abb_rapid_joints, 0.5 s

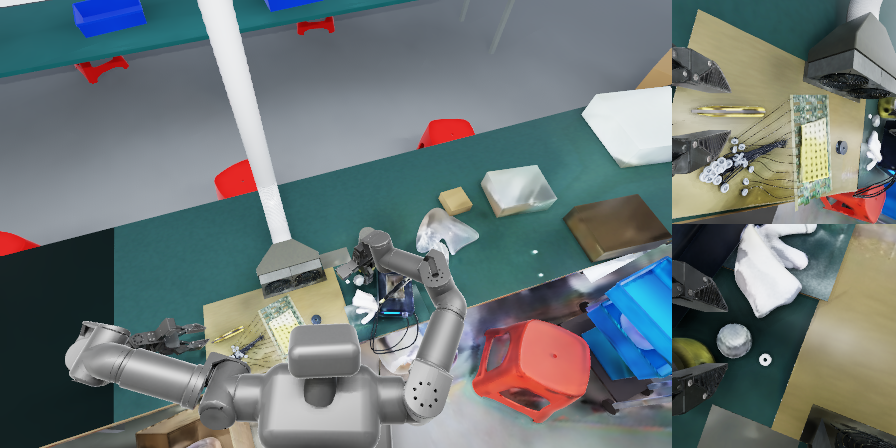R joints -89 -27 118 -76 -10 8 58, 510 -113 54, -1 3 -100, 77 64 1, 57. L joints 31 111 -53 -87 60 -57 -24, 230 454 114, 34 -62 -71, -88 -48 0, 43. Camera -86 -45 1424, 52 2 -85, 3 -100 -1
T_ROB_R: MoveAbsJ [-89.2,-27.0,117.8,-76.0,-10.2,7.8,58.4], vmax, fine, tool0;
T_ROB_R: g_MoveTo 57.1;
T_ROB_L: MoveAbsJ [30.9,111.5,-52.6,-86.8,59.8,-57.5,-24.1], vmax, fine, tool0;
T_ROB_L: g_MoveTo 42.6;

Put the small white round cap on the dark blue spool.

T_ROB_R: MoveAbsJ [-88.2,-26.3,118.0,-74.9,-10.0,7.3,57.9], vmax, fine, tool0;
T_ROB_R: g_MoveTo 58.4;
T_ROB_L: g_MoveTo 43.1;
